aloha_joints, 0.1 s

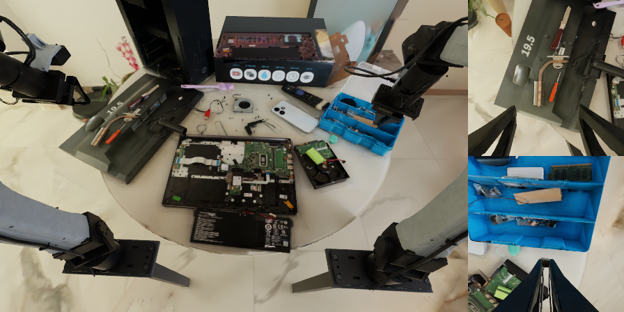R joints -10 102 83 -62 0 20, 360 -375 113, 16 -2 -99, -50 -86 -6, 10. L joints 28 84 80 -60 16 30, 323 433 209, 49 -4 -87, -8 -100 0, 71. Camera -77 -2 556, 57 5 -82, 5 -100 -3
[0.495, 1.473, 1.394, -1.053, 0.273, 0.516, 0.72, -0.181, 1.786, 1.448, -1.075, -0.003, 0.346, 0.10]

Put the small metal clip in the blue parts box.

[0.495, 1.473, 1.394, -1.053, 0.273, 0.516, 0.72, -0.273, 1.875, 1.527, -1.119, 0.026, 0.324, 0.00]
